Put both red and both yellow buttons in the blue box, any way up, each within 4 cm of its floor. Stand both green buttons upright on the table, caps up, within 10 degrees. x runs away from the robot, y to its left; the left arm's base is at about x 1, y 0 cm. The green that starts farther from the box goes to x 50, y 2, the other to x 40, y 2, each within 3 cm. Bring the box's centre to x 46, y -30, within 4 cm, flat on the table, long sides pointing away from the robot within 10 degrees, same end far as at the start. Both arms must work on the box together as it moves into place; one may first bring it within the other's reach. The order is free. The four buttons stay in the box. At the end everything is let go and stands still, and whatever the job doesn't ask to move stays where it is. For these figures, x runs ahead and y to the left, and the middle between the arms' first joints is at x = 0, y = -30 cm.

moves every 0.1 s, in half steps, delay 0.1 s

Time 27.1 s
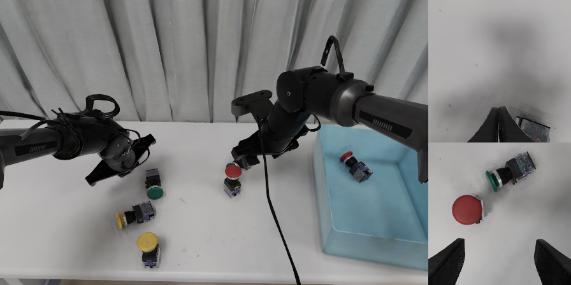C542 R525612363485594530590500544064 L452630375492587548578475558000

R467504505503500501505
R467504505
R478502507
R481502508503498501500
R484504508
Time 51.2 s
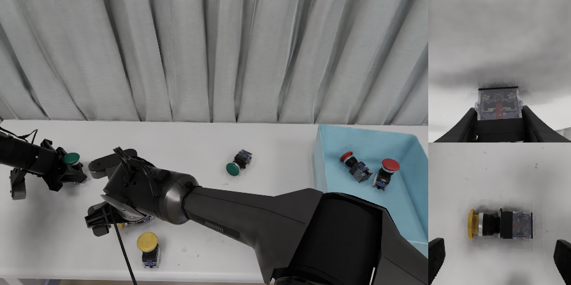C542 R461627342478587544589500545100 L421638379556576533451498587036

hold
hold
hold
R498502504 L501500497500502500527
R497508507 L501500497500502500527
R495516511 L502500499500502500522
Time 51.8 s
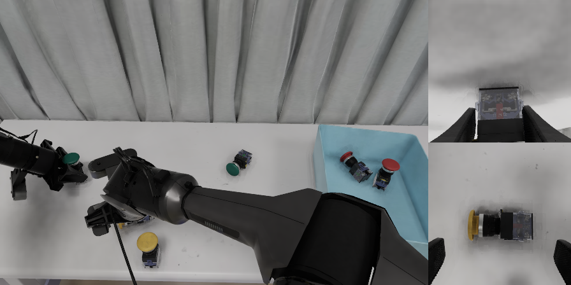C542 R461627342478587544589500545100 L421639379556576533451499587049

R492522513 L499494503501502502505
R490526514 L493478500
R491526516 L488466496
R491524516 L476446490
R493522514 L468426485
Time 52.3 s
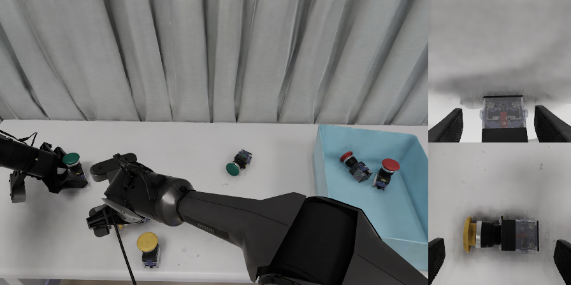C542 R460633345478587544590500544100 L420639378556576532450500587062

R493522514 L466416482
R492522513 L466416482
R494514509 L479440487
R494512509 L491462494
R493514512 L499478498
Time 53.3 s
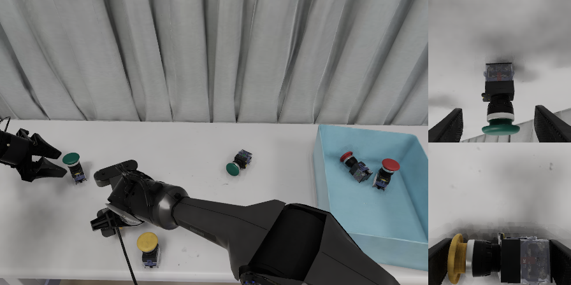C542 R458641349478587544590500544078 L414626375556576532451499587062

R501494497500500500460 L501494502
R501494497500500500460
R501494497500500500460
R502482496
R503468493
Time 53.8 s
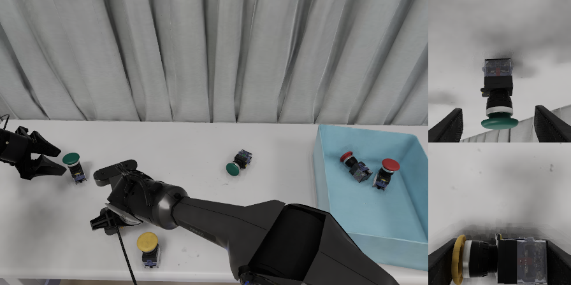C542 R458641349478587544590500544071 L414625375556576533451499587062

R503470493
R500466493
R499468491
R500470490
R499472491
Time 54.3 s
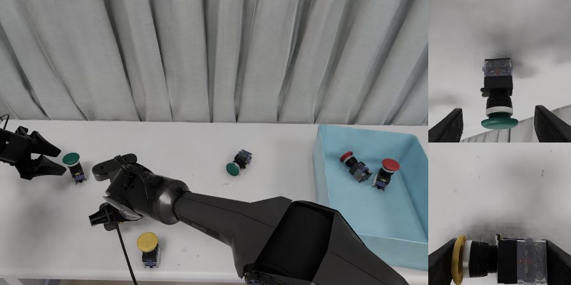C542 R459636349479587544590500544071 L414625375556576533451499587062

R499474491
R498476489
R498474489
R496476491
R496482493
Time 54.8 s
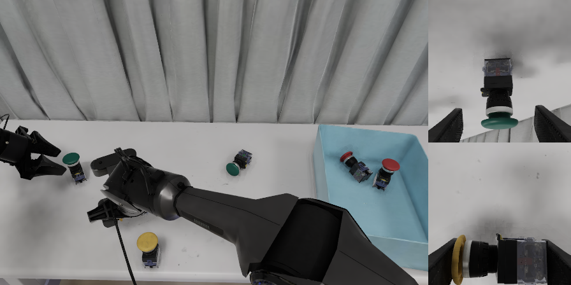C542 R459632348479587544590500544071 L414625375556576533451499587062

R496488493
R494490495
R494490495
R494490495
R495492496
R496494498
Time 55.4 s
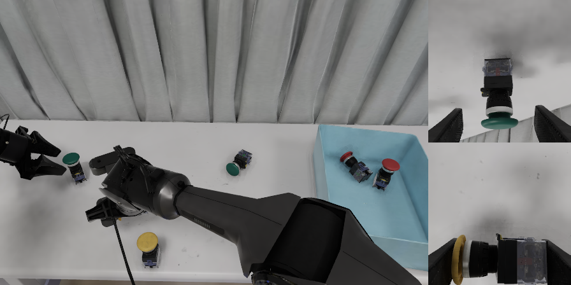C542 R459631348478587544590500544071 L414625375556576533451499587062

hold
hold
hold
R516496502500504500490
R531492503500506500490
R557488505500512500490
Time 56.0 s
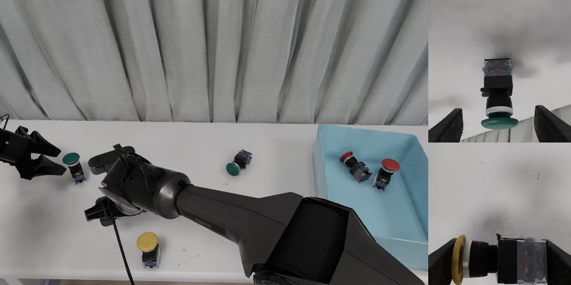C542 R460630347479587544590500544071 L414625375556576533451499587062

R574486513500516500490
R586484517503520501490
R590484519503520501490
R589486517503520501490
R588490515500520500490
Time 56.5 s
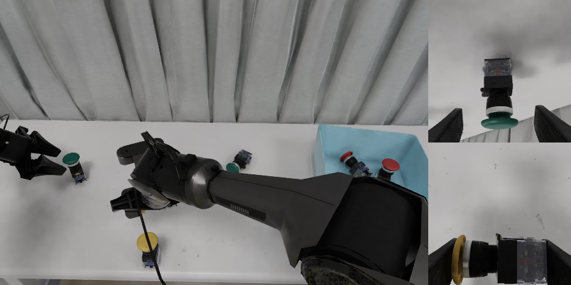C542 R474624347483587546594500534071 L414625375556576533451499587062

R588492515500520500490
R589494514502520499490
R591496513501520497490
R591498513501520497490
R590498511499518498490
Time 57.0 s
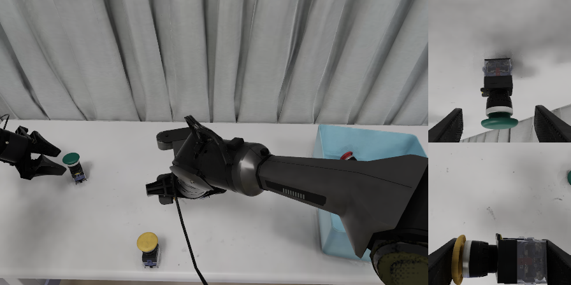C542 R492618349489587549598501521071 L414625375556576533451499587062

R590500511498518497490
R590502511498518497490
R592504510498520497490
R593506509498520497490 L500486500506502505500
R592506510497520495490 L500474500513504513500
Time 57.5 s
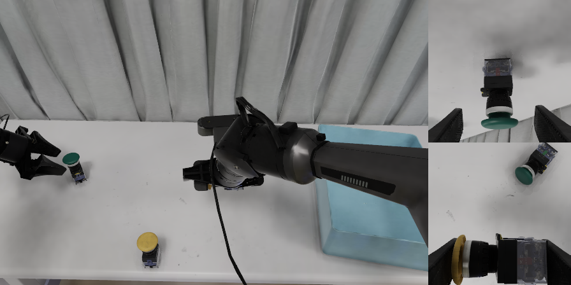C542 R509613351494586550600502509071 L414624375556576533451499587062

R590506509497518495490 L512458499520510523500
R592508508497518495490 L523452501525514529500
R594510506494520495490 L546462503527522533500
R594512506494520495490 L563478503525528534500
R593512505493518493490 L570496503524530532500
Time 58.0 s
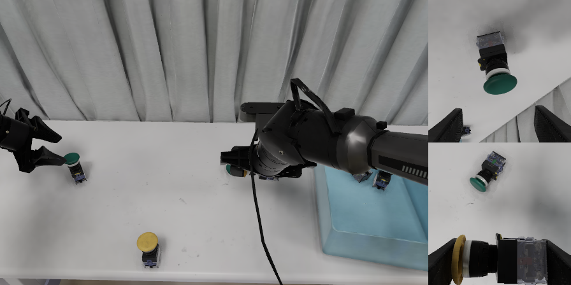C542 R526607353500585552600503496071 L419615375549579538462480590062

R593516502491518494490 L573508504522532533500
R593516502491518494490 L572516507522532533500
R593518502489518495490 L571520508522532533500
R592518500489520495490 L569522509524534532500
R592518500489520495490 L567520510525534534500
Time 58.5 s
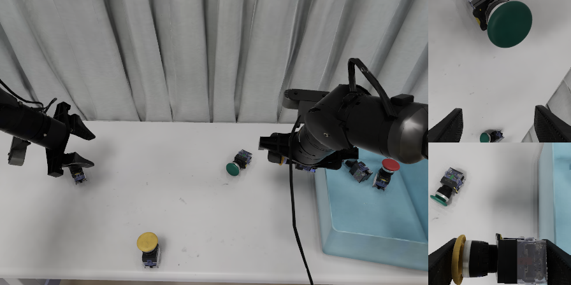C542 R544603354506585553598503483071 L436615373544582537490463593062

R592522500489518495490 L566520511527534533500
R592526500489518495490 L566518511527534533500
R592536500488518496490 L564518512530534533500
R590542501489518498490 L562518513531536532500
R590550501489518498490 L563516515533536531500
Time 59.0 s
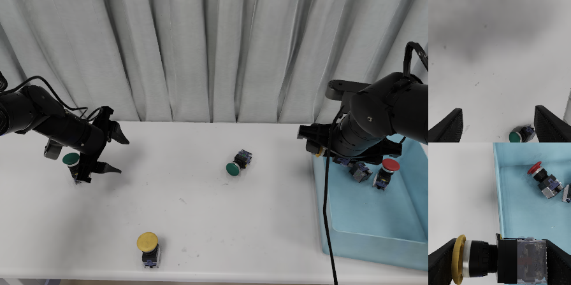C542 R562600355514585551595503470071 L452618372539584537521452585062

R587556504490518500490 L563516518533536531500
R582564507492518498490 L563516518533534531500
R579572509493518500490 L563518518535534530500
R569582509490518500490 L564524519535536530500
R561586507490518500490 L564524519537536530500
